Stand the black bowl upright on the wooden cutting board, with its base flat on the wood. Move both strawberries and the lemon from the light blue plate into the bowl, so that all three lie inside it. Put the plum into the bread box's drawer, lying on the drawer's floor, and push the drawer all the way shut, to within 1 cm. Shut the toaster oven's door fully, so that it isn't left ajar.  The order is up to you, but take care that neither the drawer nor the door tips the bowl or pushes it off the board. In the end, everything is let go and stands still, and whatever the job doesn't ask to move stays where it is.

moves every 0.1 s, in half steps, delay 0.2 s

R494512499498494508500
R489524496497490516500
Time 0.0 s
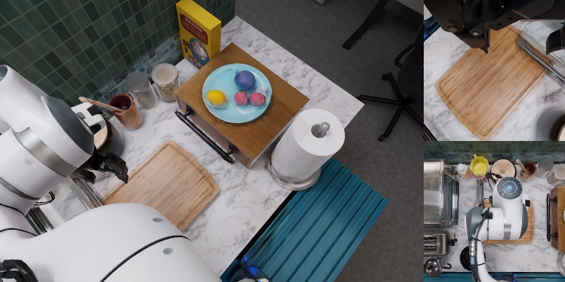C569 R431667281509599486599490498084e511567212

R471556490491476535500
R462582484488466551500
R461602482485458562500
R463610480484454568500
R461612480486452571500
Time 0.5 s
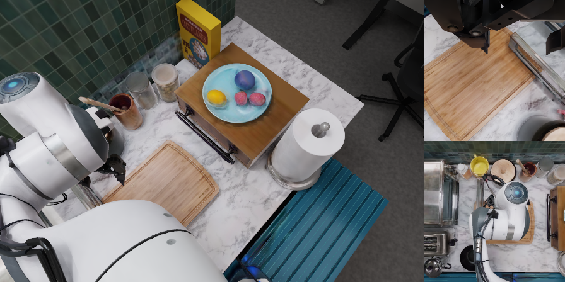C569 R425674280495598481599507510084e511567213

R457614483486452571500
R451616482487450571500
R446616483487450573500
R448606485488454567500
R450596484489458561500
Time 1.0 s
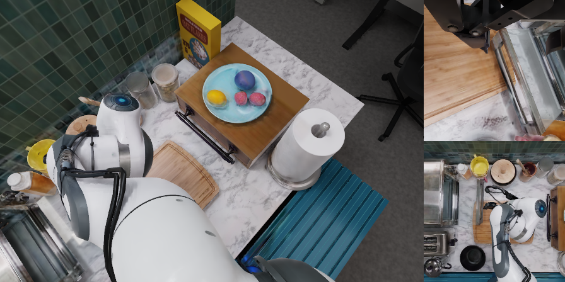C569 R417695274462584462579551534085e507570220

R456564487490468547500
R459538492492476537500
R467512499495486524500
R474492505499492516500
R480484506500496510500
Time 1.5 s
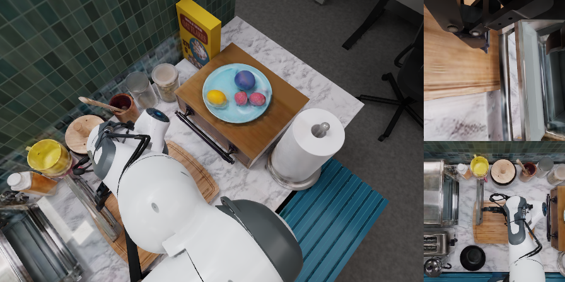C569 R412712270448568448551573545085e499579235

R485480505498498508500
R489482502498498508500
R491484502497500505500
R495488503
R498494502
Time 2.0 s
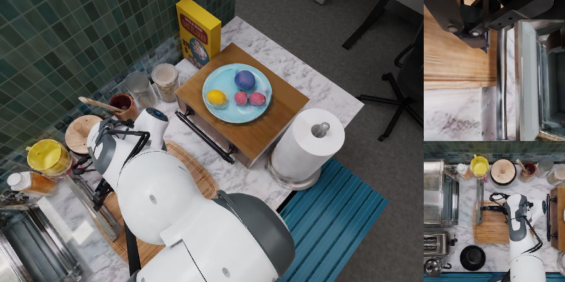C569 R410712270447566446547575546085e497581237

hold
hold
hold
hold
hold
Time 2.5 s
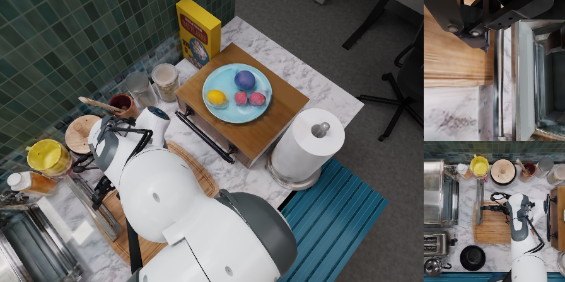C569 R409711270446564446546577545085e498581238

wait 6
R491510494
R482522486
R465544472
R451566461
R445572458
R445570458
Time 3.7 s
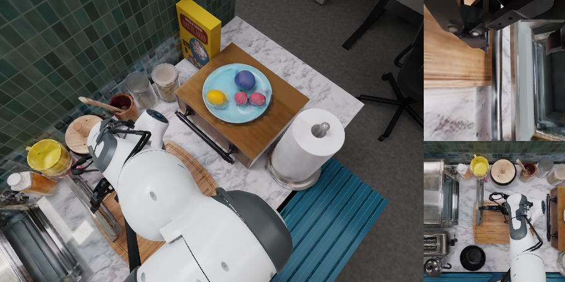C569 R407713268445563445545578544085e497582238

R457550471506498499500
R467530483506500499500
R480514498506500499500
R489506506506502499500
R494486511509502496500
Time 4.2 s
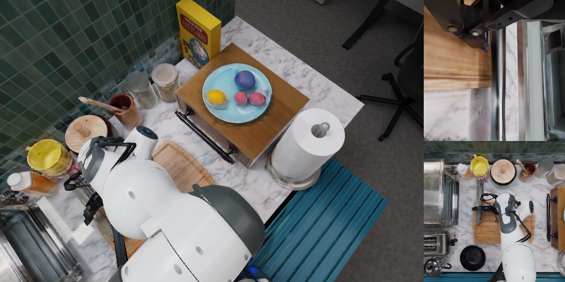C569 R399722259446563444545578544085e491586240

R498468510509502494500
R497436505512500490500
R496406497515500485500
R488380487520500482500
R480362478522502482500
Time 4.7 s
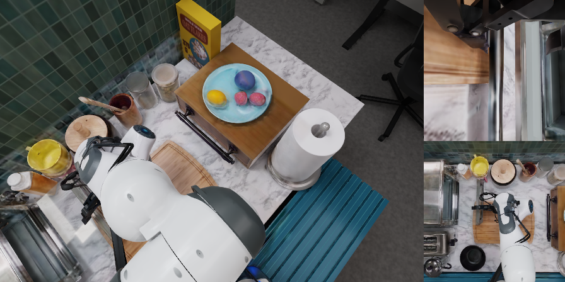C569 R398720261447564445546576546085e492585238

R468352467522502484500
R458352455522504484500
R449360442519504486500
R440372435519502486500
R432388425519502486500
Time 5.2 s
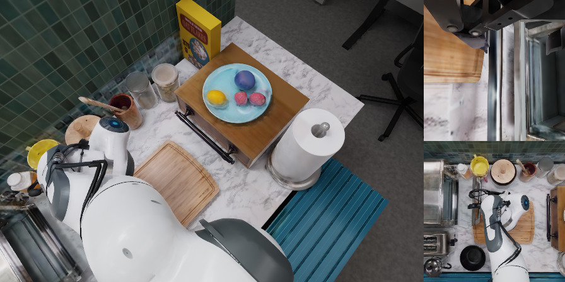C569 R396702259455576452554565553085e497576227

R425402417519502486500
R420416412517502485500
R415428407517502485500
R413444405517502485500
R411458404515502485500
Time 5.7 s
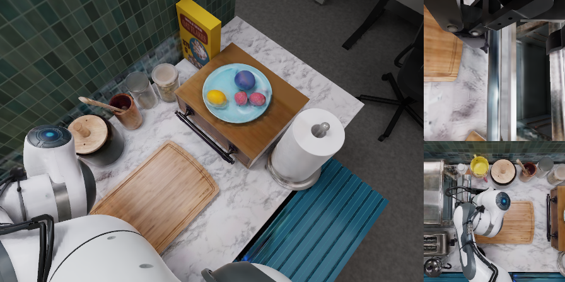C569 R386684249463584461559554560085e501570215

R420472412513502488500
R428484422508502491500
R446496444506502493500
R459502461503502495500
R472506476
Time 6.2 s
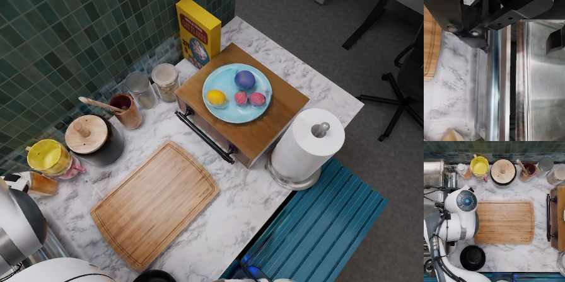C569 R373676235469590468563544564085e499570211

R481506484
R483506484
R483506484
R483506484
R483506484
R483506484
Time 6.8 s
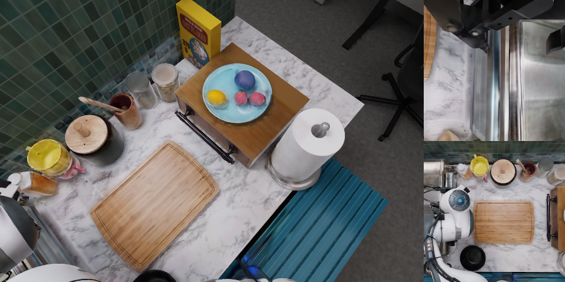C569 R371676233470590469564543564085e498570211

R483506484
R483506484
R483506484
R483506484
R483506484
R483506484
R495504495501506496500
R509500506502514492500
R546496534502534482500
R584490560503550474500
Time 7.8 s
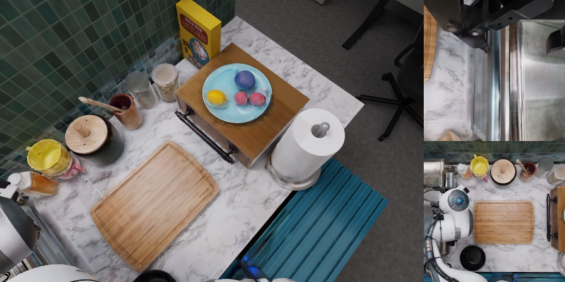C569 R371676233470591470565542563085e498570210

R622492562505564466500
R653492552505572464500
R668506506506576462500
R676522467506578462500
R677538432506578462500
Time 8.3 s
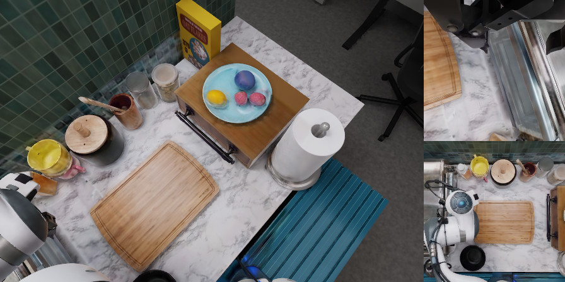C569 R382677242477595479588530537085e503568208

R675548413508578463500
R672554407508576463500
R670554408510576463500
R664560415510576463500
R657564422510578463500
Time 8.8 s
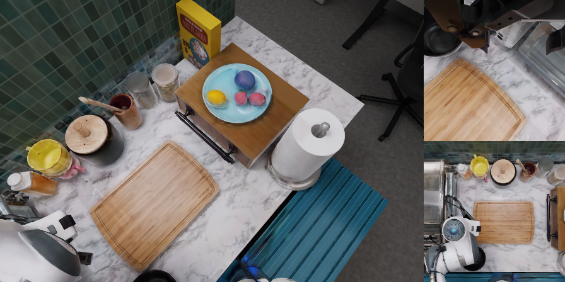C569 R408686229493599486599506491085e516564199

R631574441509572467500
R604580460510564471500
R571570482509548477500
R545556499507536485500
R520536512506522493500
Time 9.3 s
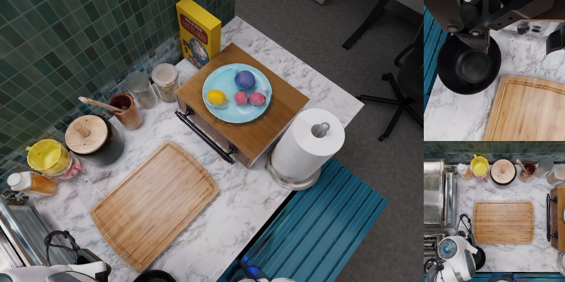C569 R431699214510599488585485450085e523564192

R510520518507512497500
R506510520506506499500
R505504517506504501500
R503502517506502501500
R503502517506502501500
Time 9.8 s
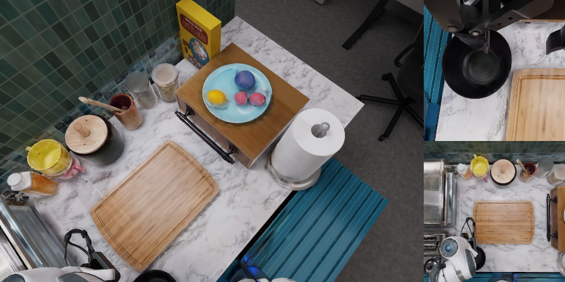C569 R434705212514598487578481440085e520564194

R505502513
R506500509
R505500505
R504500501
R504498501
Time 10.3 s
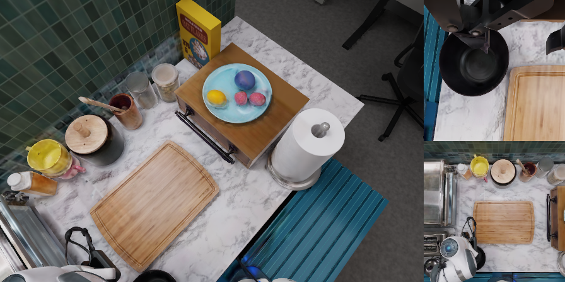C569 R434705214514598489577482439085e520564194

R502496500
R502496500
R502496500
hold
hold
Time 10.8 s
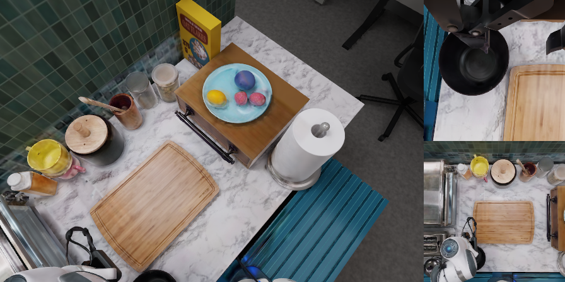C569 R434705214514598489577482439085e520564193

hold
hold
hold
hold
R503520496500500500463
R505538495500500500463
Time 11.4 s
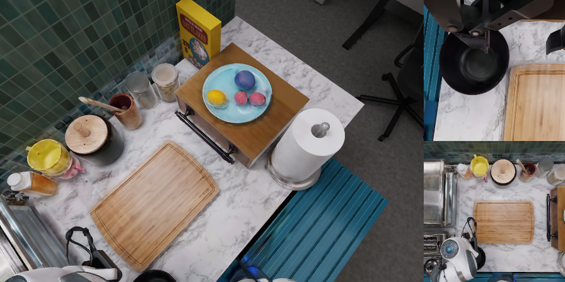C569 R435705214514599489577483439085e521564193

R508568491500500500465
R511592488498500500475
R509602487498500498484
R509604487498500498493
R504586489
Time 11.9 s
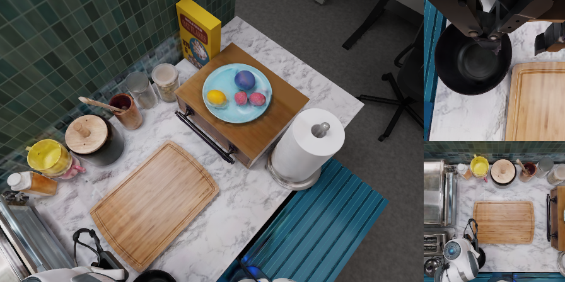C569 R437713214513599490577484439050e518564194

R500566490
R495540493
R493522496
R492512498498500500460
R492508500500500500460
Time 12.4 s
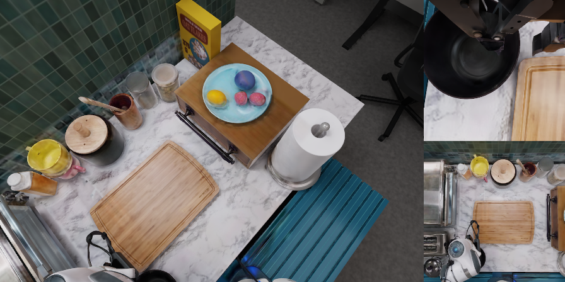C569 R439725212514599490577483439047e509566199

R492506498500500500460
R492506498500500500464
R494504499498500500474
R496502499498500500483
R498502500498500500491
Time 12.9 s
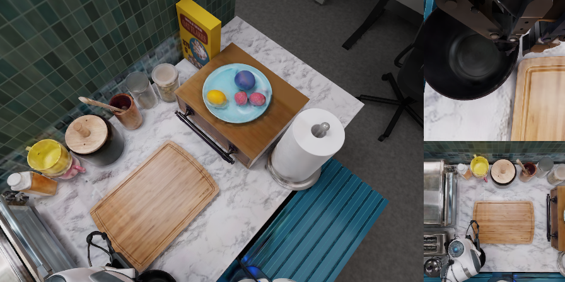C569 R438726212513599490577483439013e508566200

R500502500498500500491
R500502500498500500491
R500482500
R500462500
R498426508
R498394518
R492396560500486500492
R489408596500470502492
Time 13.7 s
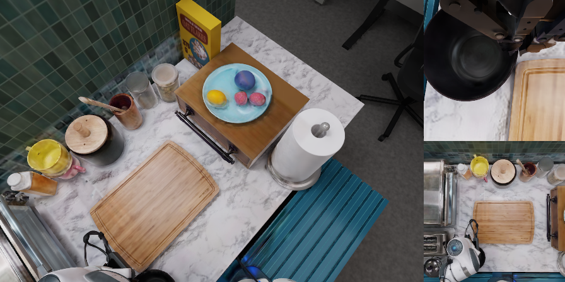C569 R437723213514598490577482439007e509566200

R484436638498458500492
R483464664498452498492
R478482675497450495492
R472494674495448495492
R469498663495450493492
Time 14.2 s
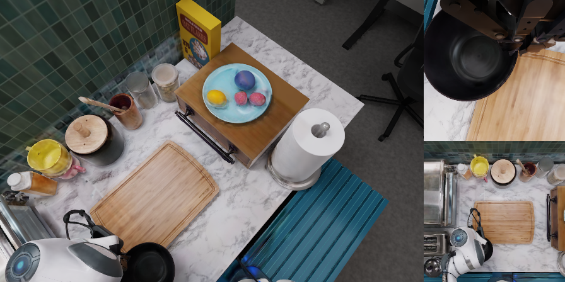C569 R432711234513599494588486454007e512565201

R467498652495452493492
R469498632495456493492
R472498617497458495492
R480510590497466495492
R486522569497474495492
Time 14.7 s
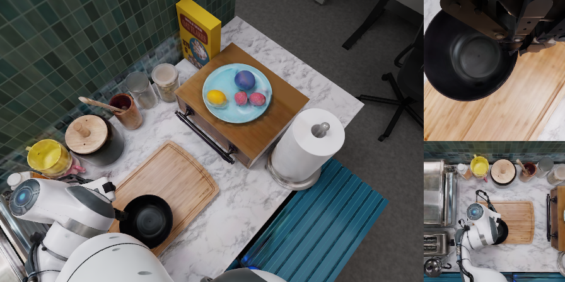C569 R426712264515599498597485480007e501570215

R494534542497482495492
R495542524499488496492
R498534512500492498492
R496522507500494498492
R499506504
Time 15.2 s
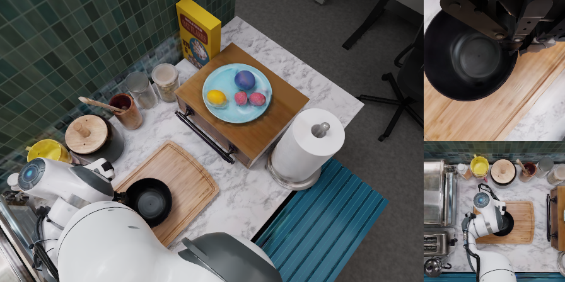C569 R424719275517598498598483492007e495575223

R499504504
R499502504
R499502504
R499502504
R499502504
R499502504
R500504502
hold
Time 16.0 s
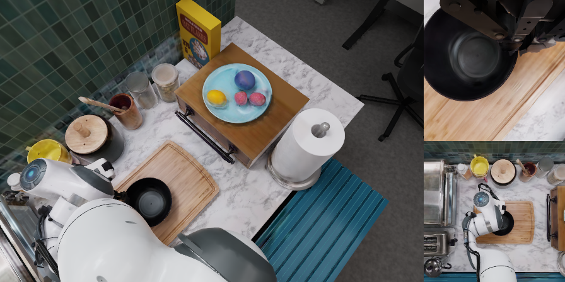C569 R424720275518598498598482493008e493576224

hold
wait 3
R502502502500498500528
R502502502500498500528
R500500502500498500528
R498496500500498502519
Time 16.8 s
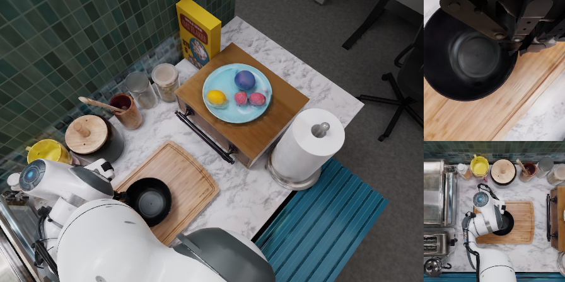C569 R424721275518598499598482494012e493576224

R494470499502500502510
R491446496
R490398500
R496354499
R533340519496492499540
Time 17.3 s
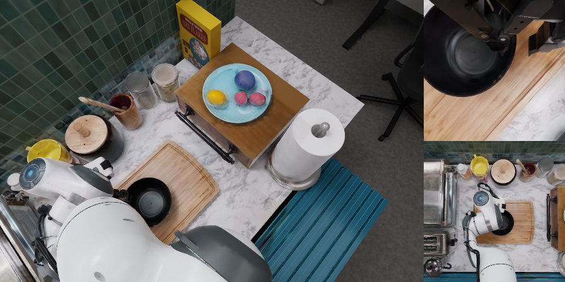C569 R422720277517599500598483495035e493576224

R567346534494482501540
R613384556493474503540
R644420573491468504538
R666448577489466506530
R671462574489464506520
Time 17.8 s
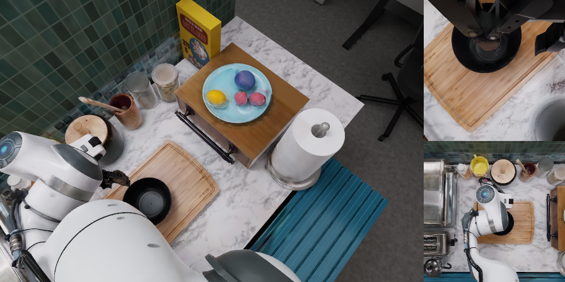C569 R428697288517599503598483505060e502571219

R665464573490464508512
R655464573492462509500
R648462573494462511500
R644462574494462511500
R644462576495462513500
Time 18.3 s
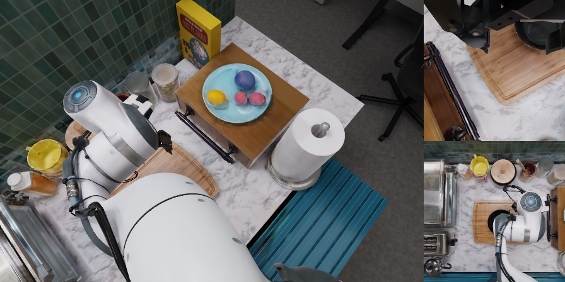C569 R459690308515599502594485530084e512568217

R641462580495462513500
R638460583495462513500
R635458589496462511500
R632460594496462511500
R629464598494460511500
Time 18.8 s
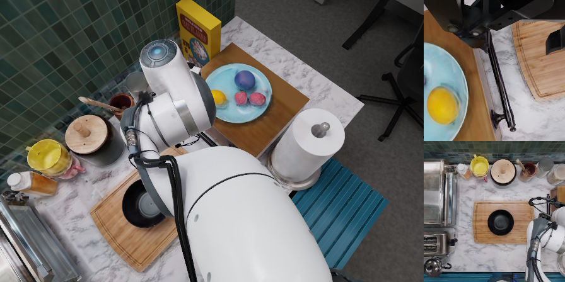C569 R489684326511599503584489553084e519567219

R629470600492460511500
R630476602490460508500
R631486607490462508500
R630498610490462510500
R618510604490464510500
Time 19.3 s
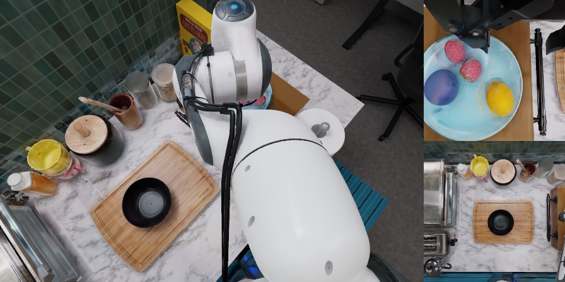C569 R517677345506600504568493573084e522570227

R606520599492466511500
R574522578492474509500
R547518559494480509500
R513508535494490507500
R494498517496494509500
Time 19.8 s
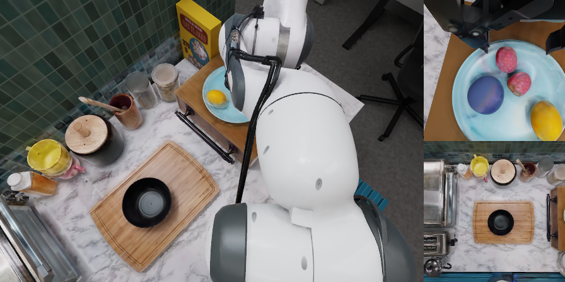C569 R541679362504600502551496586084e524579244

R483490505496498509500
R482488498496500509500
R483490494498502510500
R485492495498502510500
R489496494498502508500
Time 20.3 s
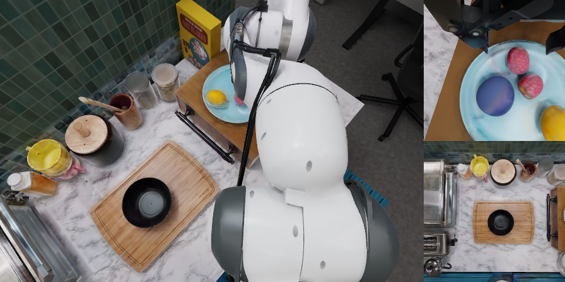C569 R544681366504600501548497588084e525583249

R493496494
R496498497
R496498497
hold
hold
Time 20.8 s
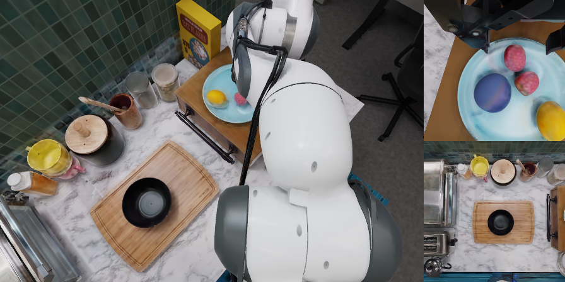C569 R542680366500600500549500587084e526583249

hold
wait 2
R496514491500500500486
R493528484500500500486
R491558482500500500489
R491582482
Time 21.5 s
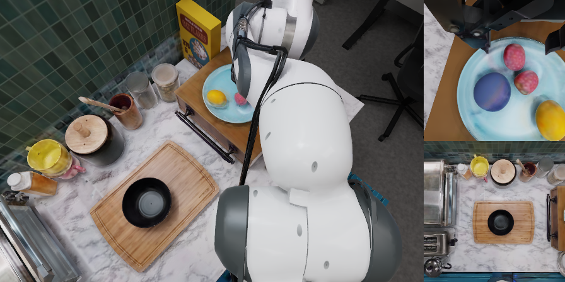C569 R542680366500600500548500587078e526583249

R494590489
R497592495
R498574502
R499556506
R500534508
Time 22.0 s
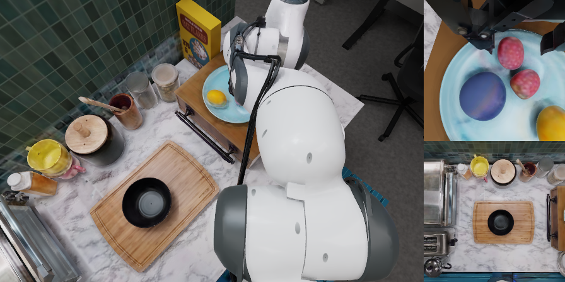C569 R540693362500600498549502587071e525583250

R500518508
R500510510
R500508508
R500508508504500499460
R500508508504500499460
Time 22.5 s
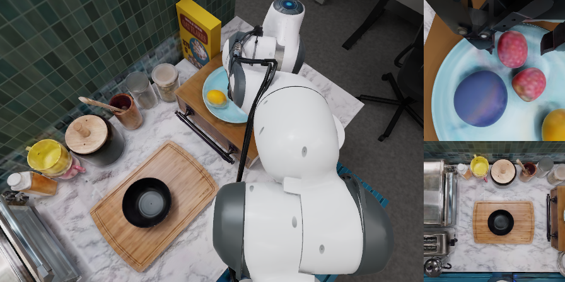C569 R540697362500600498549502587071e525585251

R501508506504500499460
R499508504502500498460
R498506500502500500460
R498506498500500500460
R499506496500500500460
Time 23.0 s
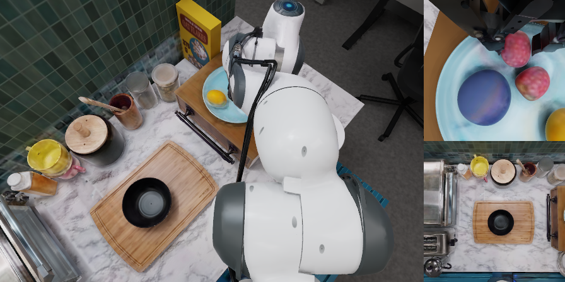C569 R541698363500600500549500587045e525584251

R499506496500500500460
R499506496
R499506496
R499506496
R499506496
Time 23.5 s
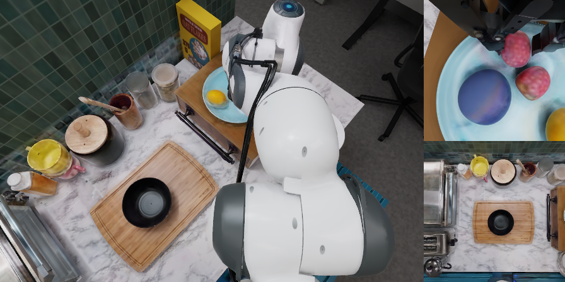C569 R541698364500600501549499587045e525584251

R499506496
R499506496
R499506496
R499486496
R499464496
R493418493
R490372488
R465362462
R441370439496500499490
R409416406495500497490
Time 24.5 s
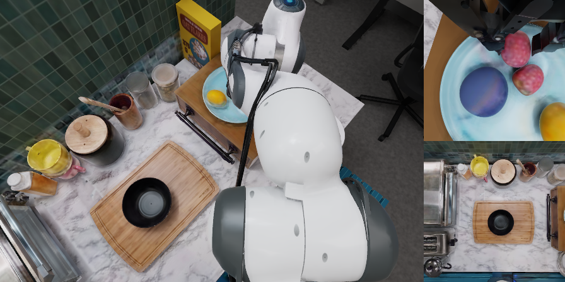C569 R538691364499600501548499588045e525582248

R388458379495500495490
R375490362495500493490
R372502359497500493490
R373504362499500494490
R379500365501500494490
